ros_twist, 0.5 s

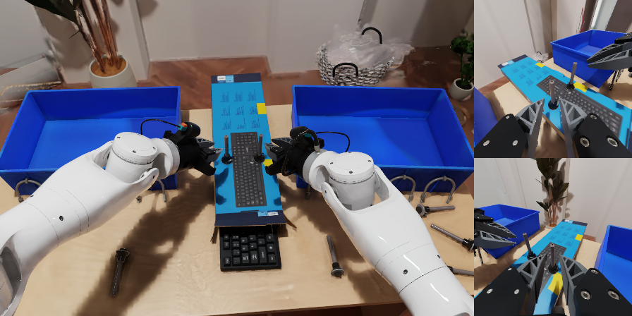R 653 -85 122, 75 51 -42, 56 -83 -2, 23. L 656 47 112, 62 -58 -53, -70 -72 -4, 22. Camera 81 -5 796, 62 0 -78, 0 -100 0

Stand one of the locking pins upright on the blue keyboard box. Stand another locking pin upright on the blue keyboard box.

right_twist: {linear: {x: -0.063, y: -0.092, z: 0.031}, angular: {x: 0.25, y: 0.32, z: -0.17}}
right_gripper: {position: 0.023}
left_twist: {linear: {x: -0.067, y: 0.044, z: -0.003}, angular: {x: 0.38, y: -0.23, z: -0.22}}
left_gripper: {position: 0.023}
